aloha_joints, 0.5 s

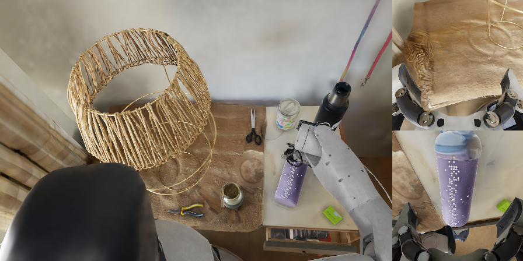R joints 0 -14 -7 -101 3 42 73, 421 -405 127, 18 -2 -98, -29 -96 -3, 125. L joints 155 -84 -120 -130 66 -35 2, 247 343 140, 93 -25 -28, -25 -97 4, 126. Camera 2 -198 1086, 49 16 -86, 8 -99 -14
[2.705, -1.467, -2.101, -2.267, 1.156, -0.610, 0.041, 1.00, 0.004, -0.239, -0.115, -1.755, 0.046, 0.739, 1.276, 0.99]

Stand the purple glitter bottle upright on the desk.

[2.705, -1.467, -2.101, -2.267, 1.156, -0.610, 0.041, 1.00, 0.022, -0.319, -0.131, -1.666, 0.038, 0.767, 1.409, 1.00]
